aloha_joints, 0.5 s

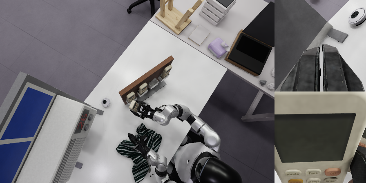R joints -68 -27 14 5 96 69 -73, 424 -80 265, 89 7 -46, 10 -99 6, 46. L joints -21 8 -32 -34 50 63 -27, 365 59 188, 96 -18 -19, -26 -68 -68, 0. Camera 352 8 1089, 12 -19 -97, -85 -53 0
[-0.361, 0.132, -0.567, -0.601, 0.865, 1.103, -0.472, 0.00, -1.180, -0.475, 0.246, 0.086, 1.673, 1.201, -1.266, 0.60]

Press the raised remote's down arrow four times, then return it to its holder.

[-0.328, 0.153, -0.553, -0.619, 0.855, 1.089, -0.479, 0.00, -1.005, -0.635, 0.077, -0.224, 1.754, 1.185, -1.375, 0.01]
